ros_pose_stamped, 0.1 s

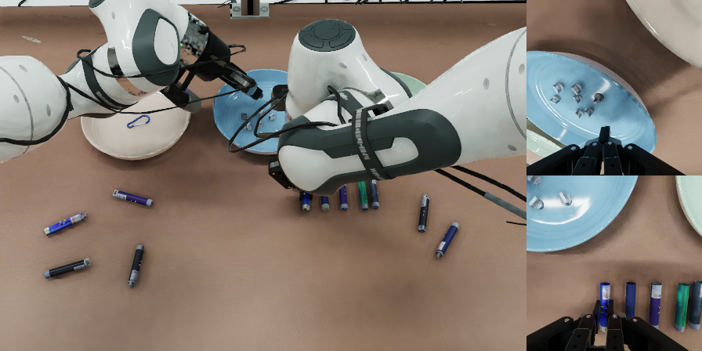R 515 -89 15, 0 0 -100, 0 -100 0, 13. L 723 -4 37, 12 -60 -79, 77 56 -30, 2. Camera -8 -2 854, 55 -1 -83, -1 -100 1
right_pose: {position: {x: 0.5148, y: -0.0887, z: 0.0155}, orientation: {x: -1.000, y: 0.000, z: 0.002, w: 0.001}}
right_gripper: {position: 0.0126}
left_pose: {position: {x: 0.7232, y: -0.0036, z: 0.0366}, orientation: {x: 0.391, y: 0.863, z: -0.261, w: 0.187}}
left_gripper: {position: 0.0018}

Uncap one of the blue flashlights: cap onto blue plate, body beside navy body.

right_pose: {position: {x: 0.5163, y: -0.0888, z: 0.0163}, orientation: {x: -1.000, y: 0.001, z: 0.000, w: 0.001}}
right_gripper: {position: 0.0003}
left_pose: {position: {x: 0.7242, y: 0.0010, z: 0.0320}, orientation: {x: 0.389, y: 0.868, z: -0.252, w: 0.179}}
left_gripper: {position: 0.0000}
